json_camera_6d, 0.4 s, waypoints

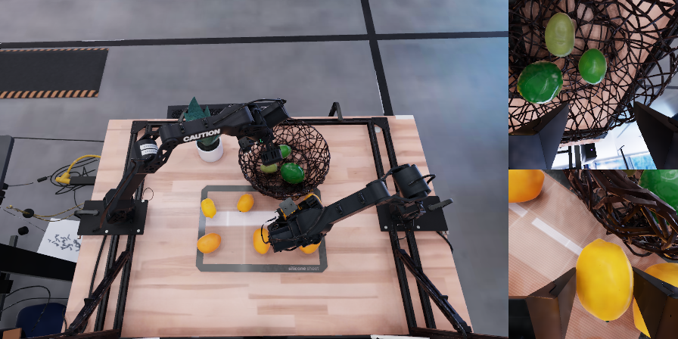R 118 141 987, -15 -16 98, 82 -57 3, 47. L 64 -94 986, 38 12 92, -25 -94 23, 64. Camera 1014, -1 -42 -91
{"right": {"position": [0.118, 0.141, 0.987], "rotation": [-0.549, -0.807, -0.217, 0.823, -0.567, 0.028], "gripper": 0.047}, "left": {"position": [0.064, -0.094, 0.986], "rotation": [-0.889, 0.315, 0.333, -0.250, -0.942, 0.226], "gripper": 0.064}}

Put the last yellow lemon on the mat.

{"right": {"position": [0.116, 0.139, 1.014], "rotation": [-0.520, -0.829, -0.207, 0.846, -0.534, 0.013], "gripper": 0.003}, "left": {"position": [0.064, -0.094, 0.986], "rotation": [-0.889, 0.313, 0.334, -0.247, -0.942, 0.226], "gripper": 0.065}}
